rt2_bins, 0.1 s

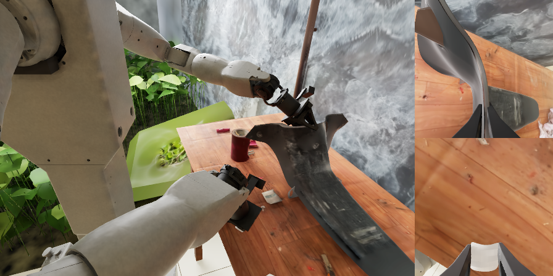R 460 -159 58, 25 29 -92, 76 -65 0, 25. L 718 107 204, 76 -29 -58, 24 -70 67, 5. Camera 362 -622 626, 0 84 -54, 100 0 0

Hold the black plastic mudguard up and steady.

0 126 127 127 128 128 128 204 128 128 128 128 128 128 255
